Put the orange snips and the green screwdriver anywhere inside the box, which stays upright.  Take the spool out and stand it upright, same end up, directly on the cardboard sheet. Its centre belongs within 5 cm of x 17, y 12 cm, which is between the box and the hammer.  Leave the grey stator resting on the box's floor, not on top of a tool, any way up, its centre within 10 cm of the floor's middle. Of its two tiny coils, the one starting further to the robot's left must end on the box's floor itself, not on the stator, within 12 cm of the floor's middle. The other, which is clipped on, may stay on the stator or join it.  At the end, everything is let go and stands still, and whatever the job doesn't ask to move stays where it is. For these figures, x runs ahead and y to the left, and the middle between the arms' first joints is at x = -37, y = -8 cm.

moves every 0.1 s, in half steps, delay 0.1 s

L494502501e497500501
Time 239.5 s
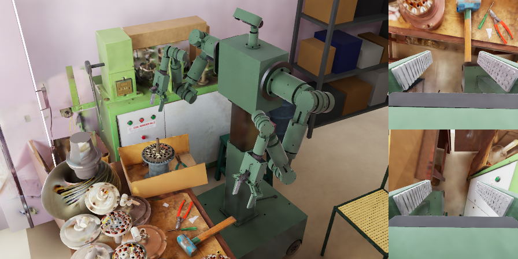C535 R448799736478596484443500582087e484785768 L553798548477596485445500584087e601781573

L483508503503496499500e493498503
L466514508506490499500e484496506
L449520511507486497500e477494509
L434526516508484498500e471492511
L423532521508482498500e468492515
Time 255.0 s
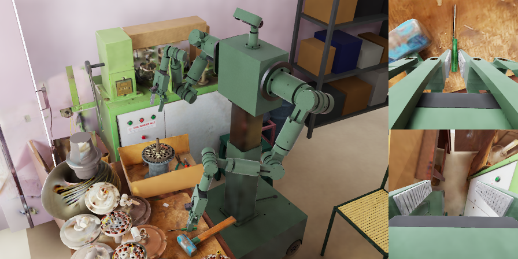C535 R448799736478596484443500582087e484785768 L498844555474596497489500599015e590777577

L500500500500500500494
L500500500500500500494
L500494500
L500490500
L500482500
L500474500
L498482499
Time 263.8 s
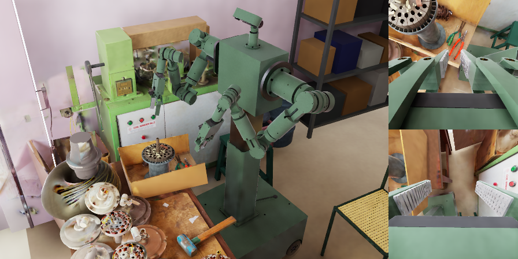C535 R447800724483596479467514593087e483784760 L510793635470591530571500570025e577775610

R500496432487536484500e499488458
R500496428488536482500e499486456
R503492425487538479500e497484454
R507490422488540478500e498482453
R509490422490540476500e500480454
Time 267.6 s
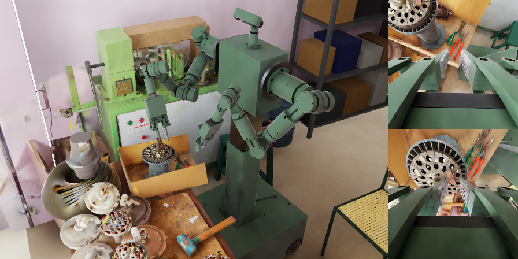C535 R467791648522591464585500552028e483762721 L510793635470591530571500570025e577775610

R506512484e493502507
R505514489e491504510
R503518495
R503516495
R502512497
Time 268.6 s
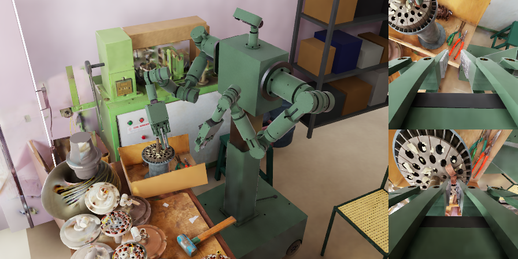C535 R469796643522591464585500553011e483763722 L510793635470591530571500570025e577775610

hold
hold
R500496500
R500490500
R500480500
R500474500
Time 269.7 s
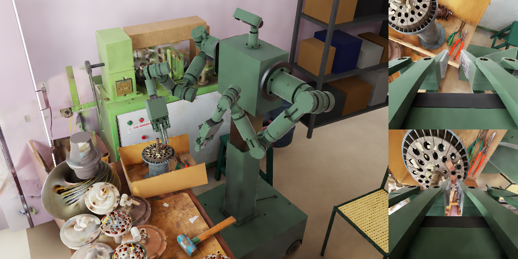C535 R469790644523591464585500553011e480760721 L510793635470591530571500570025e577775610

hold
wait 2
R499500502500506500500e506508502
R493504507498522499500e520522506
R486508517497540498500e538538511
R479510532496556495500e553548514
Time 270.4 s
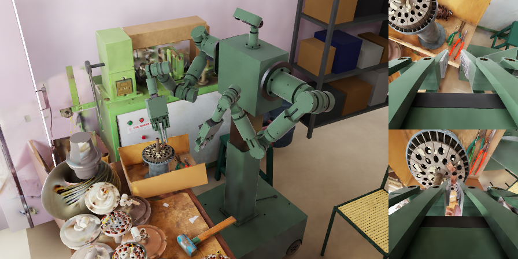C535 R468790645518590461591500542011e484762722 L510793635470591530571500570025e577775610

R474512545495568489500e565550518
R471514560494576484500e570550521
R471516575493576481500e572544522
R479516578493568481500e563534521
R485516569494556484500e553526519
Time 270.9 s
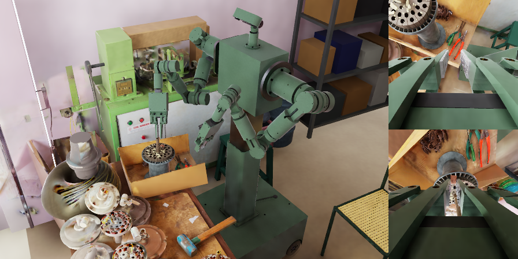C535 R460793660499587451596488476011e499774726 L510793635470591530571500570025e577775610

R493512543498534489500e531514511
R499504516501512496500e512504503
hold
hold
hold
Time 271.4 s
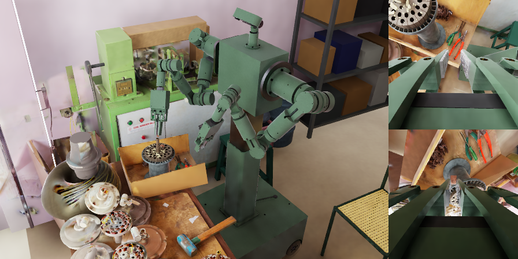C535 R458795668494587451588481456011e507778729 L510793635470591530571500570025e577775610

hold
R498514499503504499500e507506507
R497548493507512500500e520516521
R502590489514522500500e538528537
R513622487519526503500e549532550
R528642487522522507500e559532559
R544646491518516510500e561528560
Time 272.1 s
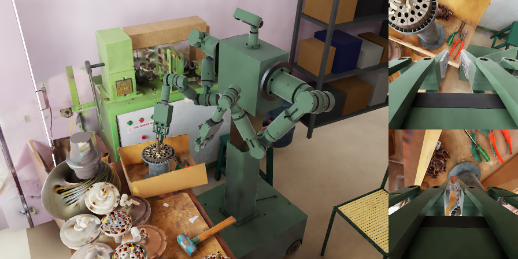C535 R459816664484591462579489440011e514783737 L510793635470591530571500570025e577775610

R558632493513510509500e559522559
R562604498510506507500e548514547
R543562500505502503500e531506528
R518524502e512502511
R503506499
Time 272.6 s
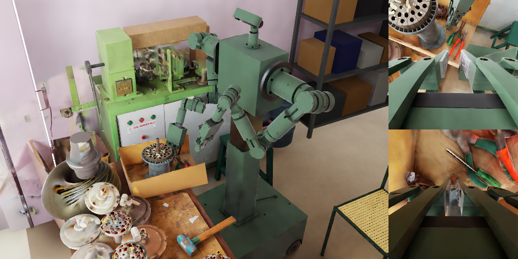C535 R471841663476593472575499434011e526787748 L510793635470591530571500570025e577775610

hold
hold
hold
R500500500499500502514
R500500500499500502514
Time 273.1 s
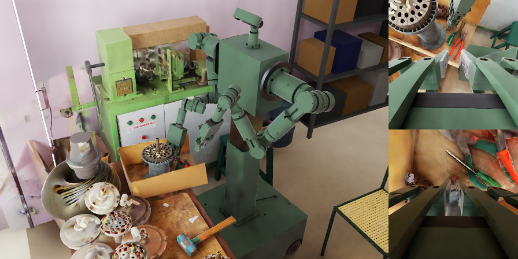C535 R471842663476593472575500434012e526787749 L510793635470591530571500570025e577775610

R501500503500500500511
hold
hold
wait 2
R503488502
R506478506
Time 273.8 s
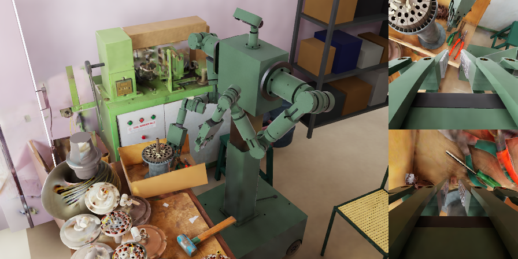C535 R471841663475593471575500434022e527787749 L510793635470591530571500570025e577775610

R505484503
R505484503500500500512
R507476507500500500512e486502503
R507474507500500500509e483502503
R503478507
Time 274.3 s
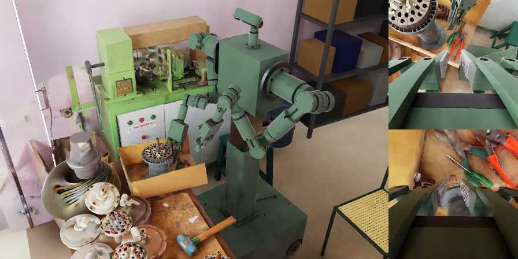C535 R473836665475593472575500434031e526787749 L510793635470591530571500570025e577775610

R503488502
R500498500
hold
hold
R501456488496496502500e487496487
R506360470486486507500e464488461
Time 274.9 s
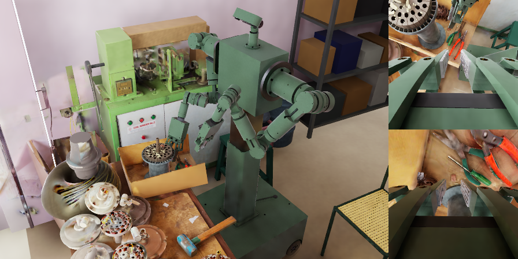C535 R473832665475592471576500434032e525787748 L510793635470591530571500570025e577775610

R516302465479478513500e449480444
R518344481483482510500e459480453
R507434493492492504500e483490479
R501488496
hold
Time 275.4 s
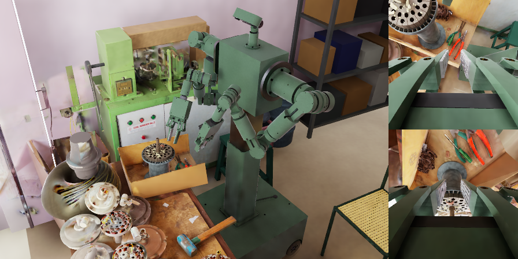C535 R476801660474587458583498444032e517783739 L510793635470591530571500570025e577775610

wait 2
R484478477491500506500e495498497
R449428429475502519500e485490483
R427386400465502527500e477484470
R443402423473500523500e481486475
R477458470489500509500e492494490
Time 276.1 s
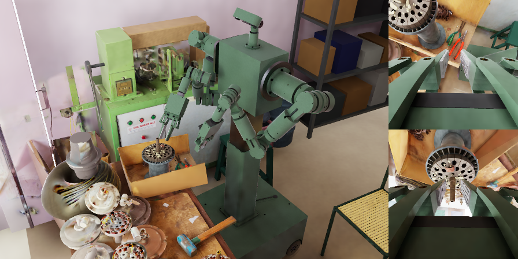C535 R465784645462573443583500444032e514782736 L510793635470591530571500570025e577775610

R496492495
hold
hold
hold
R498506496500500500513
R494512491500500500513
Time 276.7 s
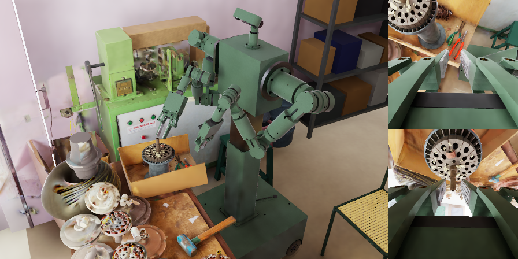C535 R464781643460571441583500444033e513781734 L510793635470591530571500570025e577775610

R491518489500500500510
R490520486e474506514
R492516490e471504511
R490514491
R490518486
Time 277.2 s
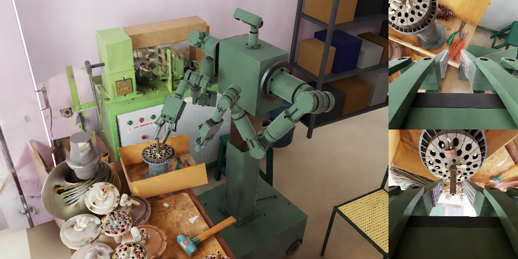C535 R461786640461571441583500444043e509782737 L510793635470591530571500570025e577775610

R490518486
R489518488
R493510493e482500505
R496506495e482500505
R494506494
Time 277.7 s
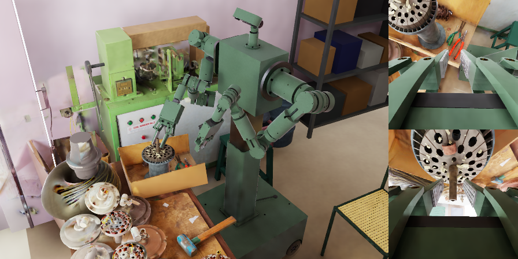C535 R459789637461571441583500444043e507782738 L510793635470591530571500570025e577775610

R497506498500502500460
R500502500500502500460
R500500500500500500468
R500500500500500500485
R500500500500500500485
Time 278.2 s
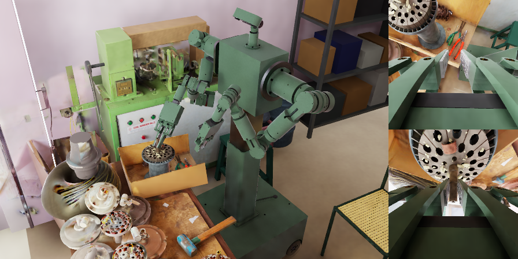C535 R459790636460571442582500443016e506782738 L510793635470591530571500570025e577775610

R500500500500500500485
R500494500
R500490500
R500480500
R499472497
R499480497
R499480497e480492494
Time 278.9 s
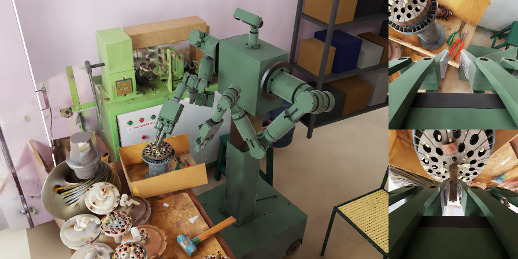C535 R459787637460571442582500443016e505780735 L510793635470591530571500570025e577775610

R499472497e476488489
R498466499
R501470498
R499484497
R498494499
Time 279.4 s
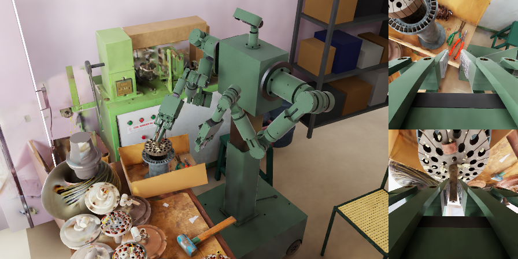C535 R459781637460571442582500443016e502778733 L510793635470591530571500570025e577775610

hold
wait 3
R483500518e492504509
R440502568499506497490e476514532
R398504626501514496490e461522554
R383496655500516500490e454524568
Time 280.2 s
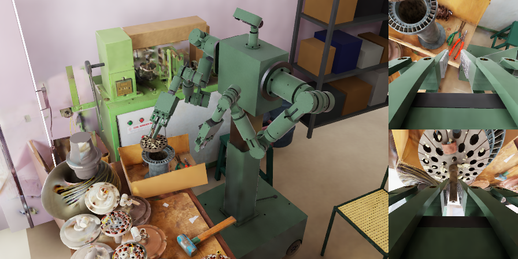C535 R450781647459572443581499441016e498780737 L510793635470591530571500570025e577775610

R398488651501514503490e460520567
R436488602501510503490e475510544
R477494538e492504519
R496498507
R500500500
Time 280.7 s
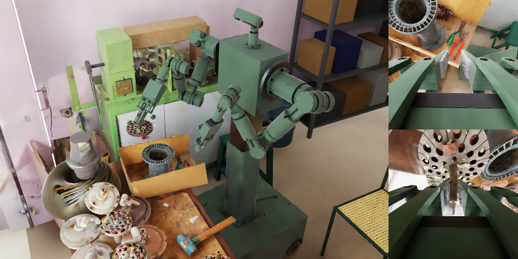C535 R432779673454571447575500434016e491783748 L510793635470591530571500570025e577775610

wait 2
L491500503e495496497
L466498515499504502500e483486486
L439496526498506503500e469472474
L421496531497506501500e457460466
L410498533e449446461
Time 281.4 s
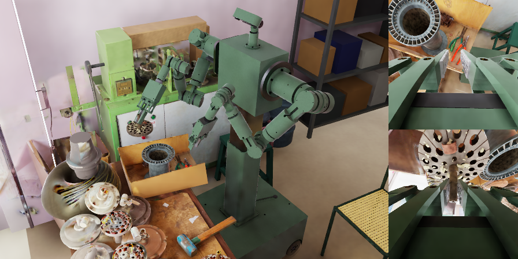C535 R432779673454571447575500434016e491783748 L500792639470590531574502568025e572771606

L411500529e452444460
L416504521500498500500e457442464
L427504508501494498500e464444468
L444504501501494498500e472454477
L466500496e485472487
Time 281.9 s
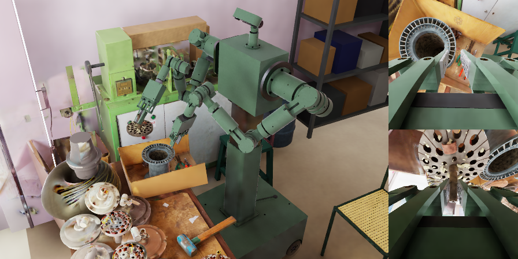C535 R432779673454571447575500434016e491783748 L478793646470590531573500569025e561757597

L488500497e493488496
hold
hold
hold
hold
L497506501500498500537
